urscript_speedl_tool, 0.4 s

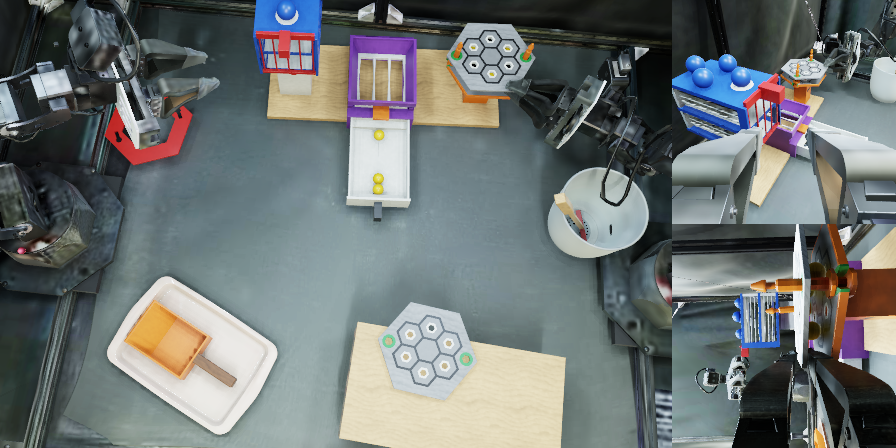R 273 796 457, -85 1 53, 1 100 0, 4. L -151 646 393, 87 27 40, 42 0 -91, 29. Camera 916, 1 96 30, 100 -1 0

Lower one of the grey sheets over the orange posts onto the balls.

speedl(in_tool([0.002, 0.003, 0.000, 0.01, 0.00, 0.00]), a=5) # right
rq_move(255) # right
speedl(in_tool([0.000, 0.000, 0.000, 0.00, 0.00, 0.00]), a=5) # left
rq_move(138) # left
